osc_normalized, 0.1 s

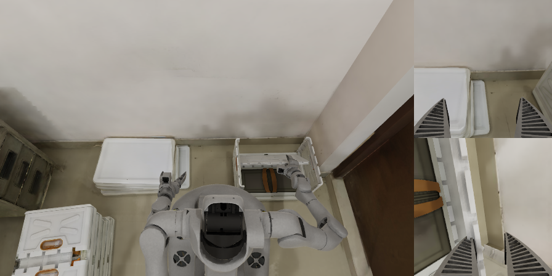R 541 -460 249, 74 -8 -67, 67 -8 74, 50. L 354 252 449, 79 -4 -61, -2 -100 3, 119. Camera -176 36 1725, 51 2 -86, 2 -100 -2

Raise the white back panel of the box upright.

[0.026, 0.001, 0.021, 0.000, 0.000, 0.000, 0.16, 0.000, 0.000, 0.000, 0.000, 0.000, 0.000, -0.98]
